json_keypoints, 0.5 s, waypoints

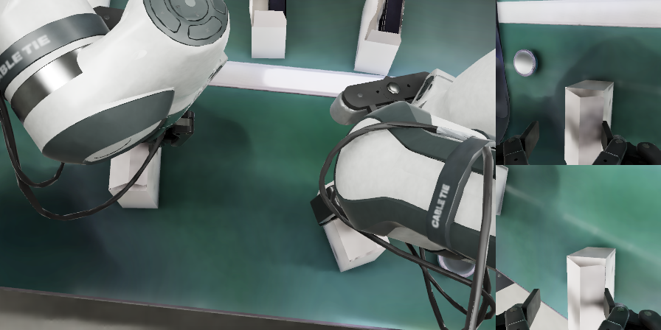R 294 -126 113, -13 31 -94, 40 -85 -34, 72. L 352 162 114, -2 33 -94, 11 -94 -33, 72. Camera 122 -24 852, 28 3 -96, 11 -99 0
{"right": {"points": [310.0, -163.3, 226.0, 275.9, -86.9, 128.5, 312.9, -165.2, 97.6]}, "left": {"points": [354.6, 122.5, 227.6, 357.3, 118.6, 99.2, 347.2, 204.9, 129.3]}}

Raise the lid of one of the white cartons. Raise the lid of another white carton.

{"right": {"points": [303.6, -167.2, 235.7, 268.3, -90.8, 138.6, 304.5, -169.2, 107.2]}, "left": {"points": [348.1, 122.6, 235.6, 348.0, 121.1, 107.0, 339.4, 207.1, 139.1]}}
